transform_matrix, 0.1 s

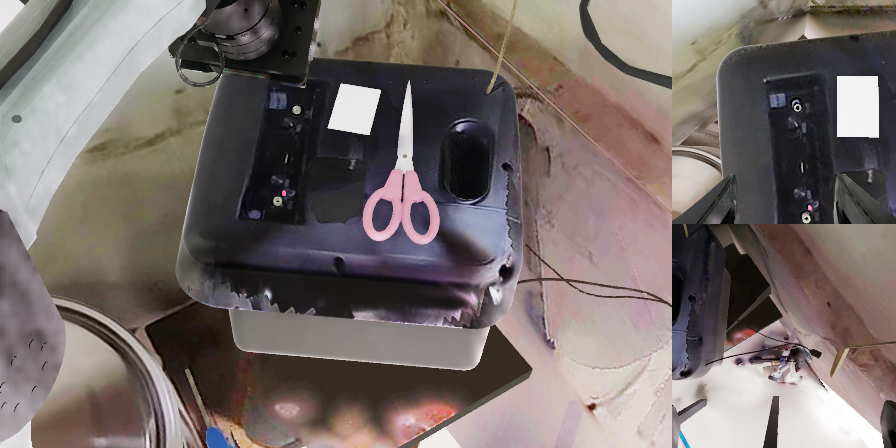R 270 -272 392, 50 0 -87, -1 -100 -1, 98. L 417 62 301, 48 -10 -87, -21 -98 -1, 49. Camera -117 17 822, 58 -2 -82, -2 -100 1
right matrix: 0.868 -0.014 0.495 0.270 -0.017 -1.000 0.001 -0.272 0.495 -0.010 -0.869 0.392; gripper: 0.098
left matrix: 0.853 -0.209 0.478 0.417 -0.185 -0.978 -0.098 0.062 0.487 -0.005 -0.873 0.301; gripper: 0.049

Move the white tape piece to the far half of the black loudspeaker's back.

done
